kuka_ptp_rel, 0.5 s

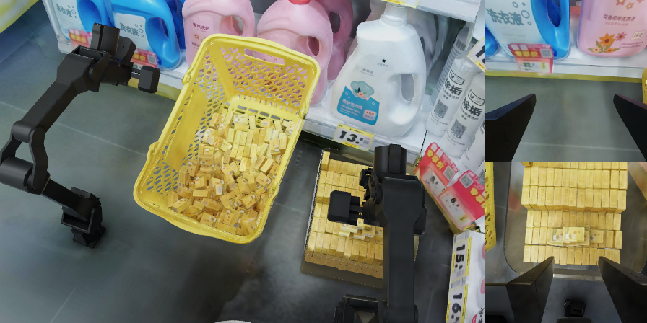R joints 14 54 70 -82 1 3, 175 -307 230, 39 8 -92, 19 -98 -1, 48. L joints 1 70 73 -44 0 0, 352 357 277, 76 1 -65, 2 -100 0, 86. Camera -406 -253 1064, 58 24 -78, 38 -92 0

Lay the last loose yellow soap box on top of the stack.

R: PTP_REL {A1 0.47, A2 0.38, A3 2.13, A4 -2.46, A5 0.13, A6 0.03}
R: GRIP(50.3)
